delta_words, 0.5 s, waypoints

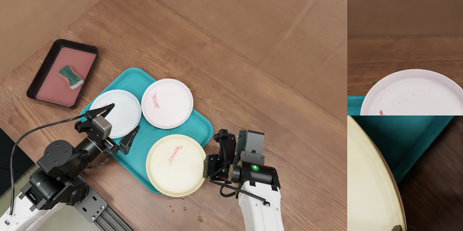R 99 682 107, -38 88 27, 92 40 1, 3. L -136 579 214, 64 10 76, 76 4 -65, 94. Camera 761, 0 93 36, 100 0 0

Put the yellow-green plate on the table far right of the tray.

R right 64 up 6 near 47 cw 14 tipright 1 close 3
